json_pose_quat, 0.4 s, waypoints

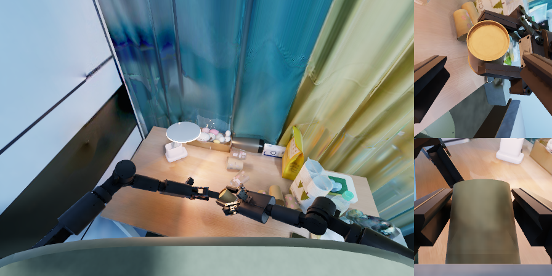R 472 -71 192, 51 67 -54, 80 -60 0, 58. L 459 -28 206, 1 -90 -44, -30 -42 86, 71. Base. Camera 119 1 935, 66 -1 -75, 0 -100 1
{"right": {"position": [0.472, -0.071, 0.192], "rotation": [0.214, -0.785, -0.393, -0.429], "gripper": 0.058}, "left": {"position": [0.459, -0.028, 0.206], "rotation": [0.523, 0.838, -0.127, 0.087], "gripper": 0.071}, "base": [0.000, 0.000, 0.000]}

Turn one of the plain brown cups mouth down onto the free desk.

{"right": {"position": [0.472, -0.070, 0.196], "rotation": [0.217, -0.780, -0.396, -0.433], "gripper": 0.057}, "left": {"position": [0.459, -0.028, 0.207], "rotation": [0.525, 0.837, -0.125, 0.086], "gripper": 0.073}, "base": [0.000, 0.000, 0.001]}
